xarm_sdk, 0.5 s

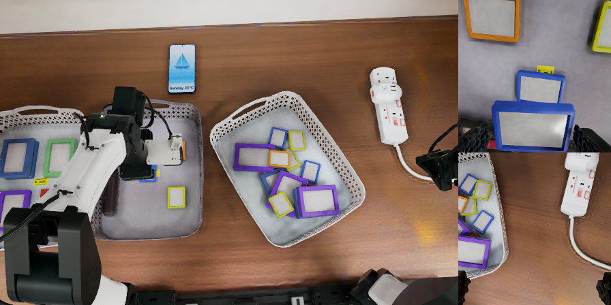R 241 -373 262, 53 23 -82, 25 -96 -11, 88. L 318 215 84, 13 0 -99, -99 -4 -13, 57. Camera 16 28 905, 36 -1 -93, -4 -100 -1
right.set_servo_cartesian([241.1, -372.6, 261.5, -172.3, -34.2, 9.9])
right.set_gripper_position(850)
left.set_servo_cartesian([317.6, 215.0, 83.9, -172.4, -0.6, -87.6])
left.set_gripper_position(552)

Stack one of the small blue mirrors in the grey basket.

right.set_servo_cartesian([241.2, -372.6, 261.5, -172.3, -34.2, 10.0])
left.set_servo_cartesian([317.3, 222.1, 59.6, -175.1, -0.1, -90.0])
left.set_gripper_position(157)
